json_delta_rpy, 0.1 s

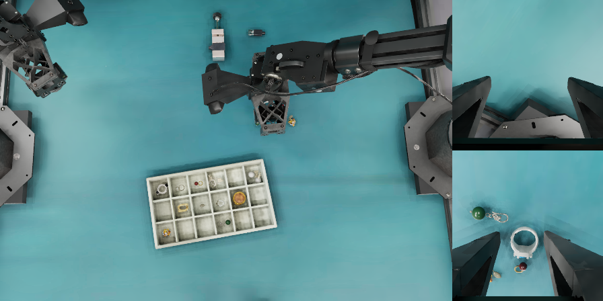R 94 -95 14, -1 -2 -100, 100 7 -1, 34. L 139 314 109, -1 1 -100, -81 -59 0, 63. Camera -152 -8 794, 20 0 -98, -2 -100 0

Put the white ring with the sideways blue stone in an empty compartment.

{"right": {"position": {"x": 0.4, "y": 0.8, "z": -0.8}, "grip": 0.55}}
